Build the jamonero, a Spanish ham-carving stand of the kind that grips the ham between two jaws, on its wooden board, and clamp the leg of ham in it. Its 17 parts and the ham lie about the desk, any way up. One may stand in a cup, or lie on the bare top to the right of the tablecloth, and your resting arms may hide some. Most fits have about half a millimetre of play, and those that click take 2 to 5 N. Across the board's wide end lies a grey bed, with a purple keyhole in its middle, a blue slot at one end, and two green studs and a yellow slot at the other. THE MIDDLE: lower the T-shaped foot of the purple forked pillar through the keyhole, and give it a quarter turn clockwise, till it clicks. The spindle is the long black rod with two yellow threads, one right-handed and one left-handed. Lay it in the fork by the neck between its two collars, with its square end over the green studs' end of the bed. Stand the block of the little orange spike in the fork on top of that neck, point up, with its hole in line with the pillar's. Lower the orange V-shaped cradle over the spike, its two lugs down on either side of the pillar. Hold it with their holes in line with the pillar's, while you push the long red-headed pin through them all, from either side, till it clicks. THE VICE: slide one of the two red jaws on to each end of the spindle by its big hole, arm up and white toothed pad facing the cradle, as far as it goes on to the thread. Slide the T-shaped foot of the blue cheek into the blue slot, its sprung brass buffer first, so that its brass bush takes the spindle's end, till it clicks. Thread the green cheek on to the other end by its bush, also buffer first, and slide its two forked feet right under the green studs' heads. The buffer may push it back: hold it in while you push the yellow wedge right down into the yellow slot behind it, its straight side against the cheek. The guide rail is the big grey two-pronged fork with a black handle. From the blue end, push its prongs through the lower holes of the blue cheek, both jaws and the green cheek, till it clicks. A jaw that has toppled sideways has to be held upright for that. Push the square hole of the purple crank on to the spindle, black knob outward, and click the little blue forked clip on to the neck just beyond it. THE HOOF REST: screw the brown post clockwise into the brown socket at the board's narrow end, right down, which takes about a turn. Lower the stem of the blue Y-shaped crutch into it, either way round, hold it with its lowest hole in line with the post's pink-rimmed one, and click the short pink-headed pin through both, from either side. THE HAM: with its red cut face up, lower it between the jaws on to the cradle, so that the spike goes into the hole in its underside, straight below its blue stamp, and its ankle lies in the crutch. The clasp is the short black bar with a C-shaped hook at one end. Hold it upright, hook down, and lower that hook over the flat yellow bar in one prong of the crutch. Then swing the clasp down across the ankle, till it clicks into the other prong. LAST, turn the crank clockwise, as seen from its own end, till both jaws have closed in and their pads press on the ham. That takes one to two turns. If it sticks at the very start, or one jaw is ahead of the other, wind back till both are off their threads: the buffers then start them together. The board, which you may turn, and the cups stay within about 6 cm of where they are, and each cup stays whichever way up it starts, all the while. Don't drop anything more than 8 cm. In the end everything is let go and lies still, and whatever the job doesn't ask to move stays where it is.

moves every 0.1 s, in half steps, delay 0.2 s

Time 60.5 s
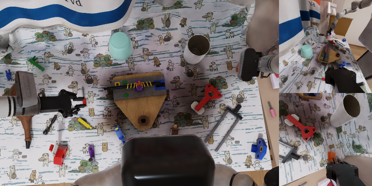C578 R604730326502595531509469595019e622625259 L455706285578561516529487405019e398648220

R499508502
R499506502
R501506503
R501506503
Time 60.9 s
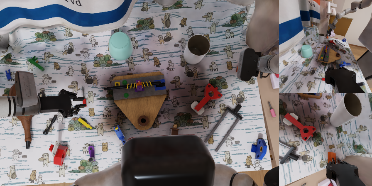C578 R604731326502595531509469595019e622626259 L455706285578561516529487405019e398648220

R501506503
R499508502
R500508500
R500504500
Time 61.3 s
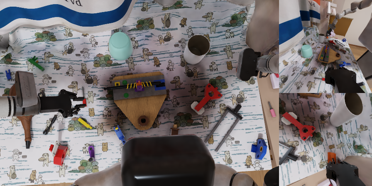C578 R604732327502595531509469595019e621627259 L455706285578561516529487405019e398648220

R502504501
R502506501
R501506503
R502504501501502498481
